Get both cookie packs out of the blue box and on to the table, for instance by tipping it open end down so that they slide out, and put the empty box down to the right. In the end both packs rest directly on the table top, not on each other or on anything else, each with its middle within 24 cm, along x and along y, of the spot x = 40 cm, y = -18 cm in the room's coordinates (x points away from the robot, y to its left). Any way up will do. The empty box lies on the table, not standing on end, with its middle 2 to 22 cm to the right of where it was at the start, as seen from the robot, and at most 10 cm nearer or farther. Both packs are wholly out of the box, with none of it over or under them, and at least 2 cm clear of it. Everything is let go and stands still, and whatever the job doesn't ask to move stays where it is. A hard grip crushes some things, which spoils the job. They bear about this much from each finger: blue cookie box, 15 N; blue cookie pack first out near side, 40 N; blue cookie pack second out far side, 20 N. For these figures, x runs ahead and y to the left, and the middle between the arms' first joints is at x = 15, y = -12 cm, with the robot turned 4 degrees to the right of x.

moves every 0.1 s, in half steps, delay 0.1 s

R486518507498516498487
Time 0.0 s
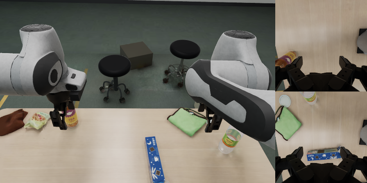C544 R559637355502600500503500400085e559551237 L439638355501600498496498400085e433552238

R469534513496530496487
R455552520492542492488
R447568524490548492500
R445578525488552493500
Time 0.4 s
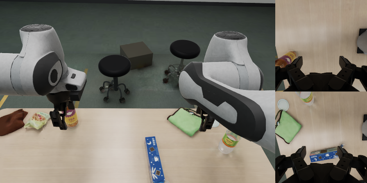C544 R554641357507600498483500401072e557550242 L439638355501600498496498400085e433552238

R447580528488552495500
R449576530488554497500
R448572532488554497500
R446568534488554497500
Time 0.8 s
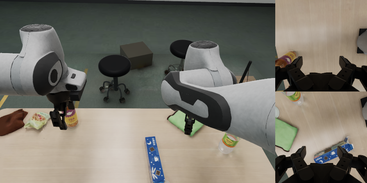C544 R547652360510599493458498409072e554546253 L439638355501600498496498400085e433552238

R444566533488554497500
R442566533488554497500
R442568533488554497500
R440568533488554497500
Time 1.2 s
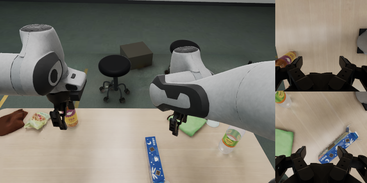C544 R541659363512599487438497421072e553545264 L439638355501600498496498400085e433552238

R440570533488554497500
R440570533488554497500
R440570533488554495500
R442570533488554495500
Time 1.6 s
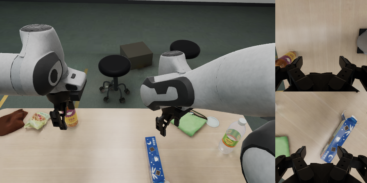C544 R533667366510598481419497441072e552545277 L439638355501600498496498400085e433552238

R444572533488552493500
R450568534490548494500
R456564532490542494500
R465556528492536494500
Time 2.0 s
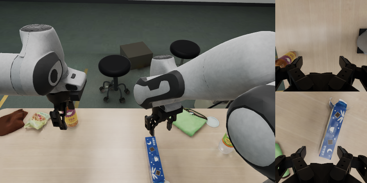C544 R525676369507597475407497463072e553546290 L439638355501600498496498400085e433552238

R477540521494524494500
R481534519494520494500
R483528515496516494500
R483526513496514494500
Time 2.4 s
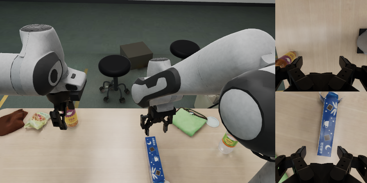C544 R522680371504596471403497476072e554548298 L439638355501600498496498400085e433552238

R483526513496514494500
R481528511496512494500
R481530511496512494500
R481530511496512494500
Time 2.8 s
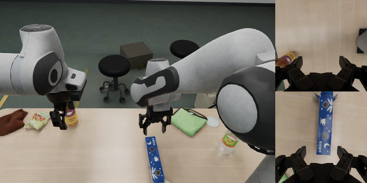C544 R520682372503595470401498484072e554550301 L439638355501600498496498400085e433552238

R485526511498508496500
R490522510498504496500
R494518508
R496516508
